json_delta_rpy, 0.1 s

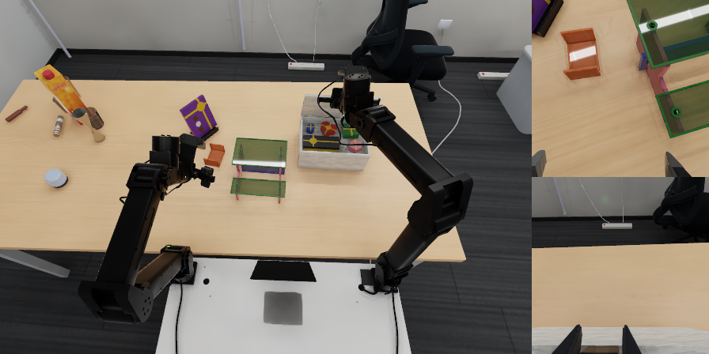R 495 -176 278, 90 -4 -43, -4 -100 0, 22. L 262 260 190, 61 -22 -76, -33 -94 0, 70. Camera -189 31 905, 51 3 -86, 4 -100 -2

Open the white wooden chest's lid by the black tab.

{"right": {"position": {"x": 10.4, "y": -0.4, "z": 2.3}, "rotation": {"roll": -0.1, "pitch": -0.9, "yaw": 0.0}, "grip": 0.19}}
